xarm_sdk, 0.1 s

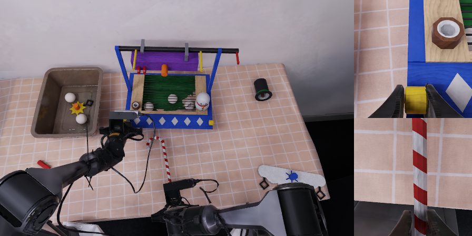R 57 -41 58, 17 2 -99, 11 -99 0, 9. L 373 120 80, 76 -7 -64, -9 -100 0, 16. Camera 4 -29 856, 43 -5 -90, -8 -100 2
right.set_servo_cartesian([57.0, -41.1, 57.9, 179.8, -9.7, 6.4])
right.set_gripper_position(78)
left.set_servo_cartesian([373.3, 119.7, 79.5, -179.7, -50.1, -5.5])
left.set_gripper_position(135)

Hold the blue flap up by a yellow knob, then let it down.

right.set_gripper_position(0)
left.set_servo_cartesian([373.4, 119.7, 79.8, -179.7, -50.1, -5.4])
left.set_gripper_position(103)
